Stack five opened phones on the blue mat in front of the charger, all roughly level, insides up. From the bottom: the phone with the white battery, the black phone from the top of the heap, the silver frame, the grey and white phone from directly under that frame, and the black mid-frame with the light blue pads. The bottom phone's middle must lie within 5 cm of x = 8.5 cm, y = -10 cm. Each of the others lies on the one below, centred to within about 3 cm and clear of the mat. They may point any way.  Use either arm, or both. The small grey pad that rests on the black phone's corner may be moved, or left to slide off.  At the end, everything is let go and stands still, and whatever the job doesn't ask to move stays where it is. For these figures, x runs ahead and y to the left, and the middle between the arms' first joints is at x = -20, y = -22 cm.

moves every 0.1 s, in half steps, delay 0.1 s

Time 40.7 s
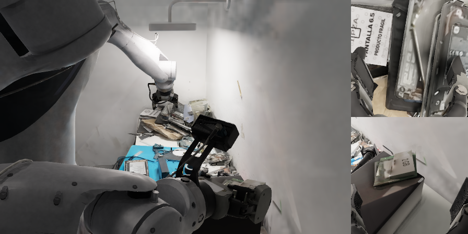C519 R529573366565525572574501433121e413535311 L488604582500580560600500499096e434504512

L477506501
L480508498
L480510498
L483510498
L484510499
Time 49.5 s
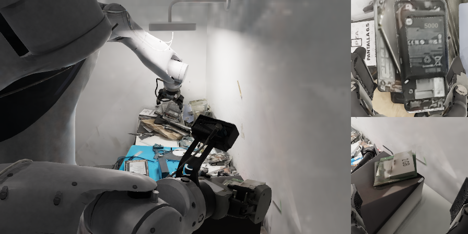C519 R529573366565525572574501433121e413535311 L494601580493577564595525481096e446506502

hold
hold
hold
hold
L503502497501502501492
L507504493503504506492
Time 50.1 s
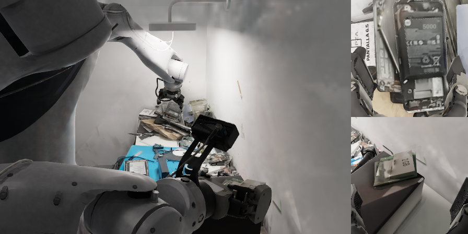C519 R529573366565525572574501433121e413535311 L494600580493576564595525481093e446506502

L508508488503506506495
L504508490503504506500
L503506491503504506500
L505508489503506506500
L505508489503506506500
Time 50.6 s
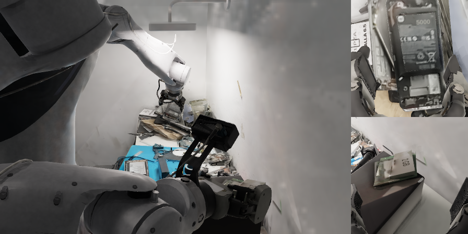C519 R529573366565525572574501433121e413535311 L496601578492574566593529478088e447507500

L503508491503504506500
L503508491503504506500
L504506490503504506500
L505508489502504507500
L504506490502504504500
